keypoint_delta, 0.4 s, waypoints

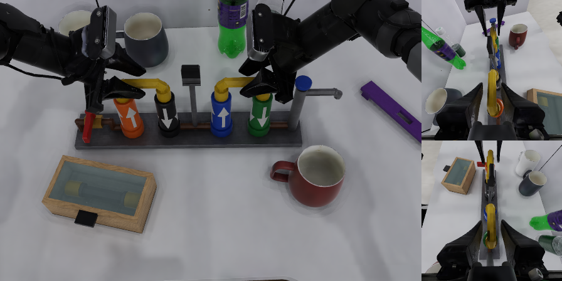R 53 558 442, -64 77 4, -1 -6 100, 36. L -132 557 440, 73 67 13, 2 17 -99, 35. Camera 719, -1 86 51, 100 2 0

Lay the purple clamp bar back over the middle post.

R535469492503509519522504537 L475479496499502496498501505
